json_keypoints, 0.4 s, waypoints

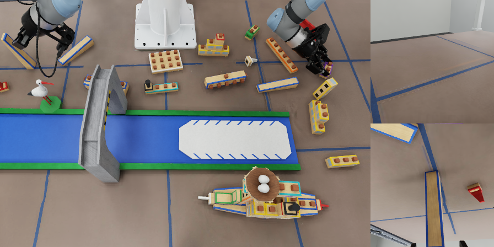R 205 -488 164, -21 -76 -62, 97 -25 -2, 57. L 275 659 27, 47 78 -42, 86 -52 0, 64. Camera 845 -9 791, -42 7 -91, 8 100 5
{"right": {"points": [229.6, -396.8, 237.6, 167.7, -478.4, 164.3, 242.2, -497.4, 162.8]}, "left": {"points": [218.8, 565.8, 77.9, 310.7, 637.6, 27.4, 239.1, 680.7, 27.5]}}

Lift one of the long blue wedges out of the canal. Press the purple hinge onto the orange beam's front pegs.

{"right": {"points": [189.6, -439.4, 219.9, 150.5, -522.0, 133.1, 227.9, -522.8, 133.5]}, "left": {"points": [218.8, 565.0, 77.3, 293.8, 646.9, 26.7, 256.0, 669.6, 26.8]}}
